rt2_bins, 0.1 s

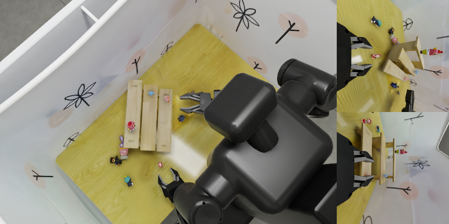R 280 -45 117, 73 68 -11, 68 -73 1, 42. L 122 224 58, 80 -22 -56, -27 -96 0, 50. Camera 101 225 1349, 16 -16 -98, -72 -69 0

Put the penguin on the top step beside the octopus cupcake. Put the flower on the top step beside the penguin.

0 122 132 123 121 135 132 151 128 128 128 128 128 128 133
